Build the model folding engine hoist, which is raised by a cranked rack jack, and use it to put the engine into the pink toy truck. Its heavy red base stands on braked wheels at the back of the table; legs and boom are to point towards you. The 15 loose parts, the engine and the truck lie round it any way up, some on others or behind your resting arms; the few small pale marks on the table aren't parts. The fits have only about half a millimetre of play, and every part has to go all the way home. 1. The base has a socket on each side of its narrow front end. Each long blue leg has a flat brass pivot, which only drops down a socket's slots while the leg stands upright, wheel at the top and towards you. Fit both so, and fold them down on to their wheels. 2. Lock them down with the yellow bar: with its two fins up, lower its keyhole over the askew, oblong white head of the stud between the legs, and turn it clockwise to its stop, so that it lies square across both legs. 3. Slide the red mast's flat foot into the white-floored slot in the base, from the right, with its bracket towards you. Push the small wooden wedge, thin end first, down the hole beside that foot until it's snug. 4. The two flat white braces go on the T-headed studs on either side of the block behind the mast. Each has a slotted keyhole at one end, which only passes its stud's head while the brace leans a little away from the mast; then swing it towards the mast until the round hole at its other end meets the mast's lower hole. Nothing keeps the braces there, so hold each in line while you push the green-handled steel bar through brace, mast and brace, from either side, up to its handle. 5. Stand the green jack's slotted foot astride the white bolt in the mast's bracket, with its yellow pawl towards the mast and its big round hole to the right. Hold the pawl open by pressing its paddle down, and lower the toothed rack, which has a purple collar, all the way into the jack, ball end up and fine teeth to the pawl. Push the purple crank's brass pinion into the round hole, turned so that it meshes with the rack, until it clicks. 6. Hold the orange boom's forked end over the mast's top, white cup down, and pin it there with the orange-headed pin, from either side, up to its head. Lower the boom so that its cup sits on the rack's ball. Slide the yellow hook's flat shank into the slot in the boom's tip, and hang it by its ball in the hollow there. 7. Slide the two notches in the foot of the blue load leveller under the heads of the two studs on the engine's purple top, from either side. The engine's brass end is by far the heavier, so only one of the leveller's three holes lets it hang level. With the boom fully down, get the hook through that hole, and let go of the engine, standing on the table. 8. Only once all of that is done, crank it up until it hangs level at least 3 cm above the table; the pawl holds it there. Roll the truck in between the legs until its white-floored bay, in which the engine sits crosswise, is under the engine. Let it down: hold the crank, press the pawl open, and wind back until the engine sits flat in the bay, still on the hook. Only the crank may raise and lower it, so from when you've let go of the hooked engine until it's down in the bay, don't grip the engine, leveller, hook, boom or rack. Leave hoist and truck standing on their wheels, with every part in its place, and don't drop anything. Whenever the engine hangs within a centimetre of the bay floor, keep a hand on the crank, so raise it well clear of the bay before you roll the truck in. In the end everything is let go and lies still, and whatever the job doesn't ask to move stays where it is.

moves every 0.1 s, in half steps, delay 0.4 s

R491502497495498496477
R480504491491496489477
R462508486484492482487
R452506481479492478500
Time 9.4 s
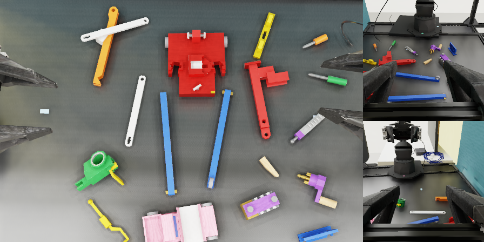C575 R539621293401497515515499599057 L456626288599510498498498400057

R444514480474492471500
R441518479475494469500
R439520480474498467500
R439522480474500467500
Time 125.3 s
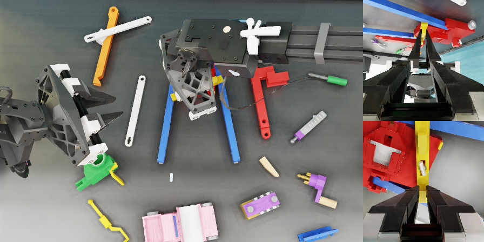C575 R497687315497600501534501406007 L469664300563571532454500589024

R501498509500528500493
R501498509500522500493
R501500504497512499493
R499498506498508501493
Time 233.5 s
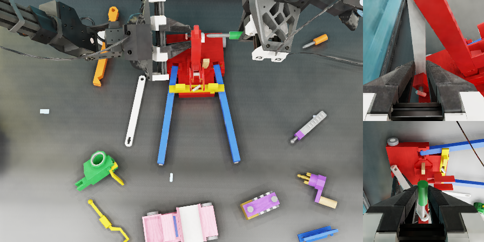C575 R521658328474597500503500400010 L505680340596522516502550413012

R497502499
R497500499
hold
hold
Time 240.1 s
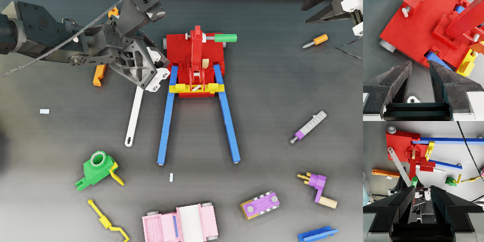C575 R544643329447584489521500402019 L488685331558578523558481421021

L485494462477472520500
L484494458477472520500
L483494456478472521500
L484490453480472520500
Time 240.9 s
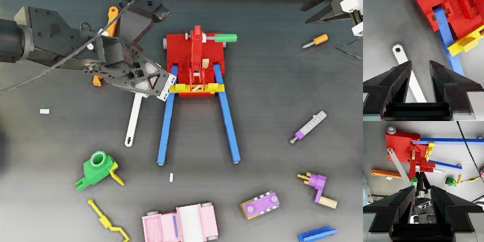C575 R544643329448584489521500402019 L480688319527595513587482454021

L491492475493488514500
L491494475492488513500
L491496479493490512500
L495498484497494509500
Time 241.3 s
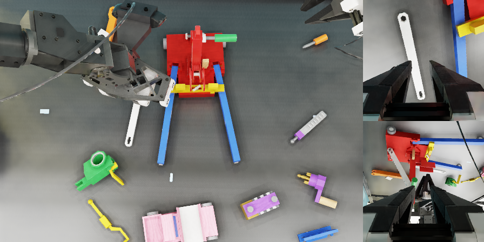C575 R544643329448584489521500402019 L476687313514599507595489470021

L496498486498496508500
L495498484498494508500
L494498483497494509500
L494498483497496509500
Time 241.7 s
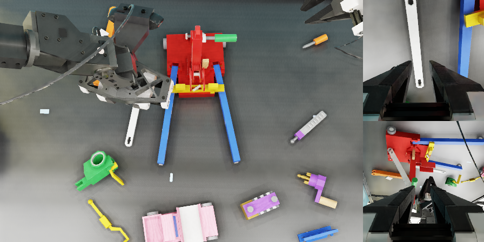C575 R544643329448584489521500402019 L474685309507600503597494478021

L498502489497498507500
L501502494
L502502496
hold
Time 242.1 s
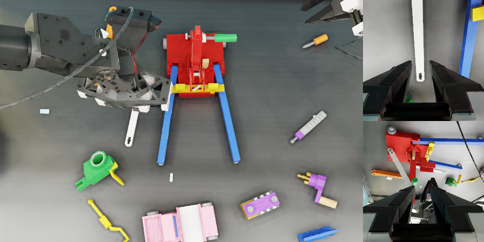C575 R544643329448584489521500402019 L473685307502600501598498483021

hold
hold
hold
hold
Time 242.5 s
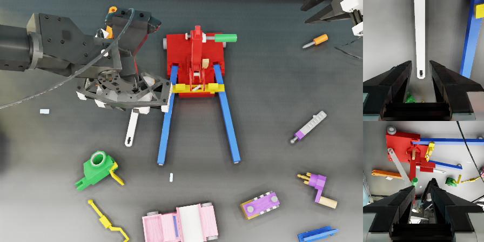C575 R544643329448584489521500402019 L473685306501600500599499484021

hold
hold
L497518502500500500515
L496532505500500500515
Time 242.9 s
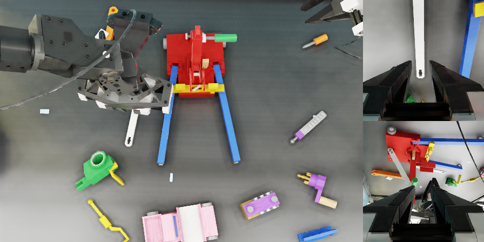C575 R544643329448584489521500402019 L473685306500600500599500483021

L496530505500502500509
L491532504
L489532502
L489532502
L489528502
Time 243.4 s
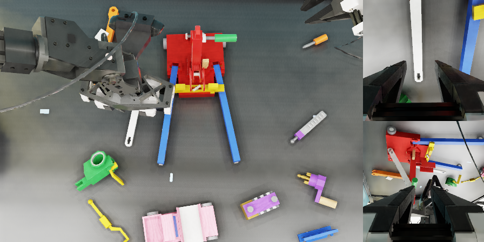C575 R544643329448584489521500402019 L474687306501600500599499483034

L488518503
L488518503
L488520503
L488522503
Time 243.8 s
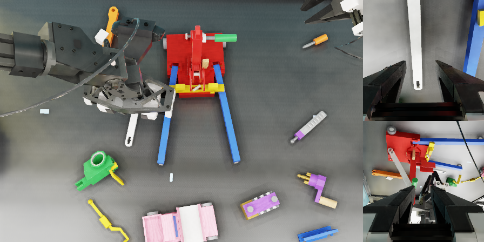C575 R544643329448584489521500402019 L474691306501600500599499483034

L489520502
L488518503
L488512503
L488508503
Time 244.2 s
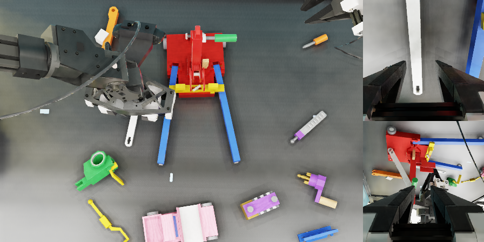C575 R544643329448584489521500402019 L474694306501600500598499483034

L488506503
L488506503
L488506503
L491504504
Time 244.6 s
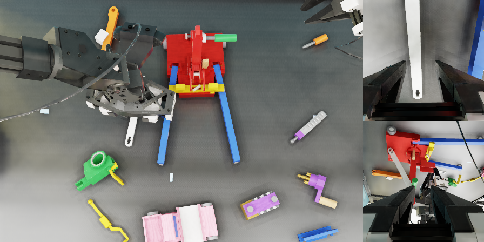C575 R544643329448584489521500402019 L474695306501600500598499483034

L495502503
hold
hold
hold
hold
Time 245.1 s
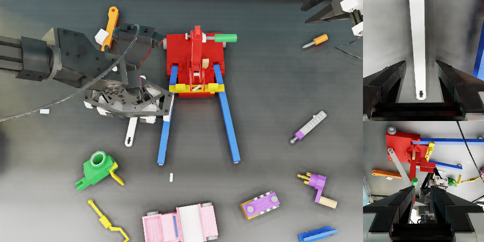C575 R544643329448584489521500402019 L473696306500600500598500482034

L500500500500498500466
L498500501500498500466
L499500503500498500479
L499500498500500500489
L499500498500500500489
L501500497500500500489
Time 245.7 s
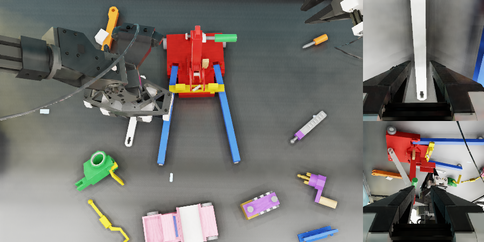C575 R544643329448584489521500402019 L472696306500600500598500482017

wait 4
R485504510 L502478499
R468508521 L502456499
R450514537 L510440515506502491490
R436516544 L521434532510504479490
R445510536 L524444532510504479490
R443514533 L521458539511504476490
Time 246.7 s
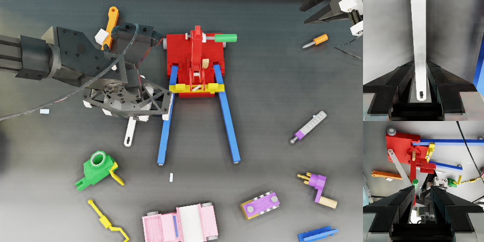C575 R543645330448585489521499402019 L472695306499600500598501483012

R438520536 L518468543512506475490
R431524538 L520466549515506471490
R430528536 L519464552519508471490
R428528535 L521462553521510470490
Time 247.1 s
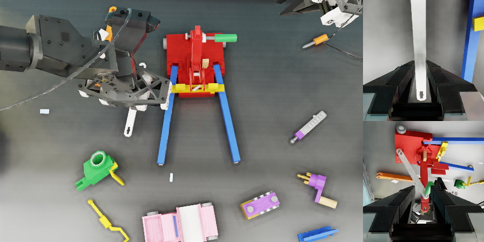C575 R535649336449585488521499402019 L473687310507600504598494481012

R438522529 L520464545517510472490
R444520524 L517460548519510471490
R448522522 L519454555523510466490
R461508514 L521448558528514463490
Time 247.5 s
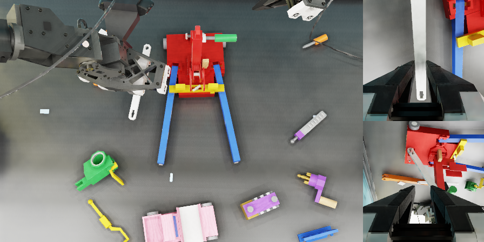C575 R525656343449585488521499402019 L476683318522597512595481477012

R476494506 L518446557530514461490
R487484502 L521446553531516463490
R489482502 L524448551531518463490
R488482500 L527454549530520466490
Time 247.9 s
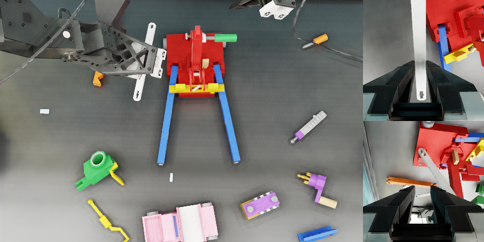C575 R517662347449585488520498402019 L479678326540589521589468468012

R488482500 L529456548531520468490
R493486500 L531464544532522469490
R496488501 L532468541532522469490
R498492501 L534480537531522470490
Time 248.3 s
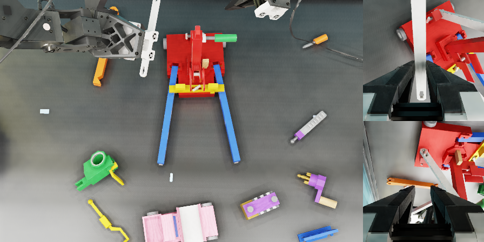C575 R516663347449585488521499402019 L482671335560574530577456454012

R497494499 L536484534531522470490
R500492500 L536490529529524471490
R500494500 L535494528529526471490
L534498523529528471490
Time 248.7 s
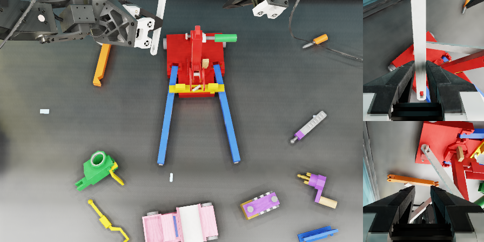C575 R515662347448585488521500402019 L487665342576555533561453437012

L536500522528528470490
L528508517524528467490
L524512515523528466490
L516504513517518475490
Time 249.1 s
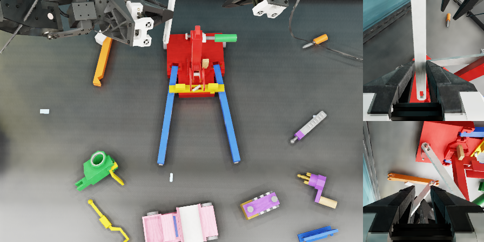C575 R515661347448584489521500402019 L492665345588537528543456422012

L512504507513514480490
L508504505511514481490
L506508506511514481490
L502504511510510482490
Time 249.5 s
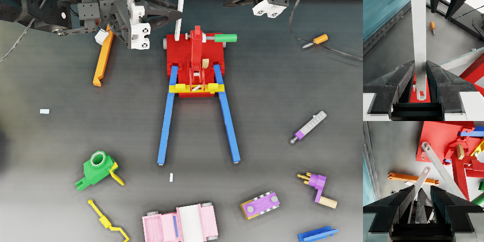C575 R515661347447584489521500402019 L496669347597519516522460411012

L502502511509508485490
L502502506507508486490
L502504506507506486490
L500502507507504486490
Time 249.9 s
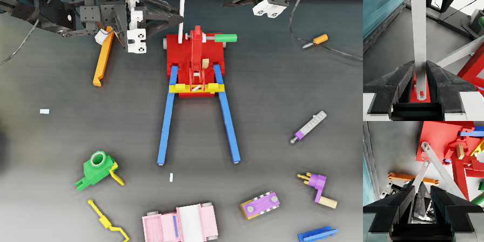C575 R515661347447584489521500402019 L496672347599509508511462408012

L503496508505502490490
L504492509506500494490
L504492509505500497490
L504492509505500497490
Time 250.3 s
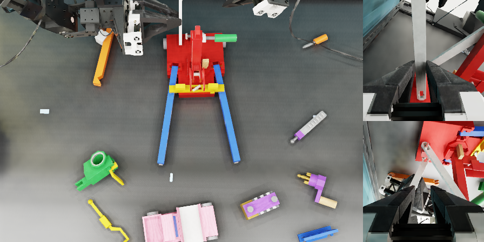C575 R515661347447584489521500402019 L496674346600502503504463407012

L504490509505498497490
L503492508
L503494505
L501496502
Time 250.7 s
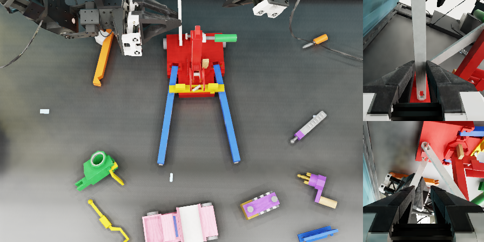C575 R515661347447584489521500402019 L496674346600500502501464407012

hold
hold
hold
hold
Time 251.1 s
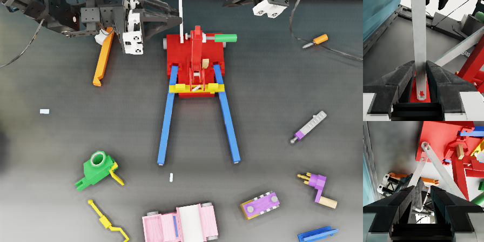C575 R515661347447584489521500402019 L496673347600499502502465406012

hold
hold
hold
hold
L501498502
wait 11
L504500499
L506502498
L505500497
L504502495
L503502498
L504504495
L504502495
L505502492
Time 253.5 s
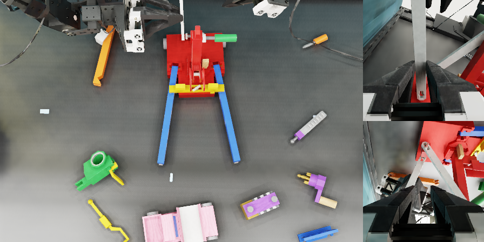C575 R515661347447584489521500402019 L497673348600498503502466406012

L503504493
L503502493
L501504497
L501502497499500498490
L502502499
L503504498
hold
L503502501
hold
L503500501
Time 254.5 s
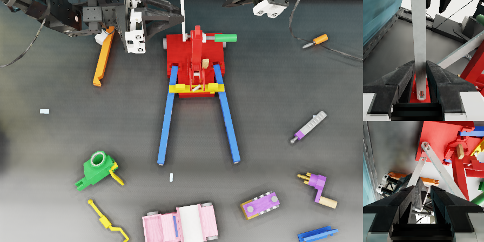C575 R515661347447584489521500402019 L497673348600498503502466406012

L503498501
L504498502
hold
L504500499
hold
L503500501
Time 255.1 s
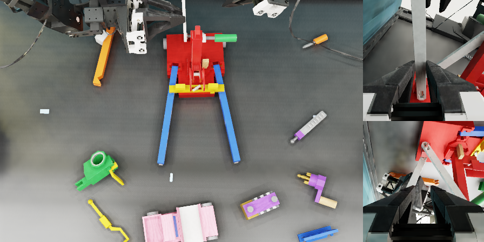C575 R515661347447584489521500402019 L498673348600498503502466406012

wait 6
L504502499
L506502501
L506500501
L504500502
L506502501
L506500501
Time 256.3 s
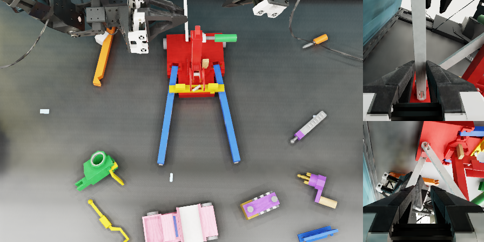C575 R515661347447584489521500402019 L498673348600498503502466406012

L504502499
L506500498
L504500499
L504498499
